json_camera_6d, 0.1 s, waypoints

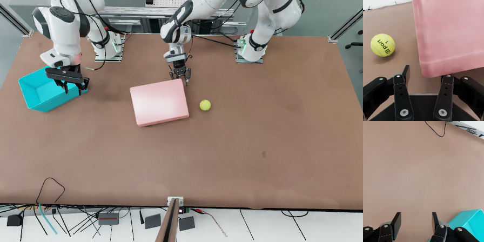R -532 -143 770, -37 63 68, -91 -10 -40, 52. L 7 -230 1002, 17 98 12, -98 15 16, 49. Camera 935, 0 -32 -95
{"right": {"position": [-0.532, -0.143, 0.770], "rotation": [0.190, 0.768, -0.612, -0.911, -0.095, -0.402], "gripper": 0.052}, "left": {"position": [0.007, -0.230, 1.002], "rotation": [-0.137, 0.142, -0.980, -0.976, 0.152, 0.158], "gripper": 0.049}}

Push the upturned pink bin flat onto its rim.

{"right": {"position": [-0.585, -0.154, 0.782], "rotation": [-0.122, 0.798, -0.590, -0.926, -0.305, -0.221], "gripper": 0.052}, "left": {"position": [-0.010, -0.230, 1.044], "rotation": [-0.181, 0.213, -0.960, -0.968, 0.131, 0.212], "gripper": 0.048}}
